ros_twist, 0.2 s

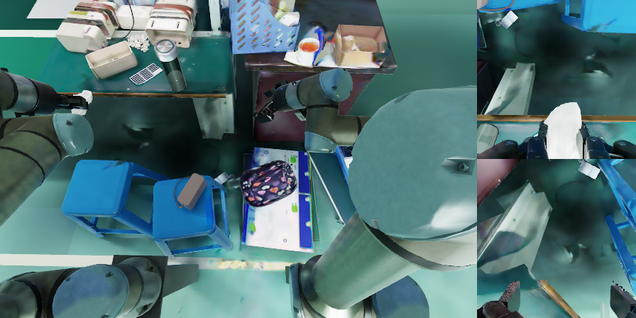R 564 -56 881, 39 52 -76, -88 47 -13, 87. L 471 476 996, 50 0 -87, 0 100 0, 30. Camera 71 7 1531, 40 1 -91, 1 -100 -1

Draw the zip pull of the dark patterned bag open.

right_twist: {linear: {x: 0.018, y: -0.155, z: -0.223}, angular: {x: -0.31, y: 0.10, z: 0.40}}
right_gripper: {position: 0.088}
left_twist: {linear: {x: 0.000, y: 0.000, z: 0.000}, angular: {x: 0.00, y: 0.00, z: 0.00}}
left_gripper: {position: 0.000}
